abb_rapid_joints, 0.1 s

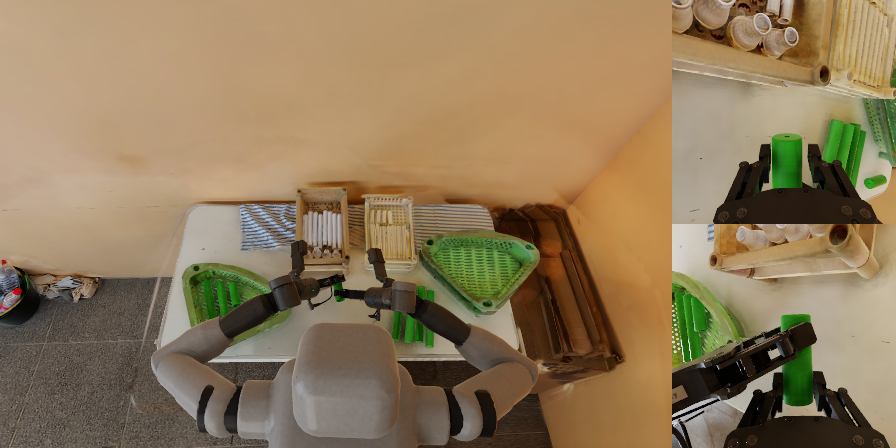R joints 31 43 -52 -123 126 27 -58, 352 -1 120, 32 58 -75, 13 -81 -57, 27. L joints -30 42 51 -122 -126 10 61, 394 13 119, 44 -51 -74, 12 -78 61, 35. Camera -87 22 1259, 52 0 -86, 1 -100 1
T_ROB_R: MoveAbsJ [31.3,42.9,-52.4,-123.4,125.6,27.5,-57.7], vmax, fine, tool0;
T_ROB_R: g_MoveTo 26.8;
T_ROB_L: MoveAbsJ [-30.2,41.6,50.5,-121.6,-125.5,10.1,61.0], vmax, fine, tool0;
T_ROB_L: g_MoveTo 34.9;

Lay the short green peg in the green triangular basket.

T_ROB_R: MoveAbsJ [31.2,43.0,-52.3,-123.4,125.6,27.5,-57.6], vmax, fine, tool0;
T_ROB_R: g_MoveTo 5.8;
T_ROB_L: MoveAbsJ [-30.1,41.5,50.7,-121.8,-125.2,9.9,61.4], vmax, fine, tool0;
T_ROB_L: g_MoveTo 6.7;
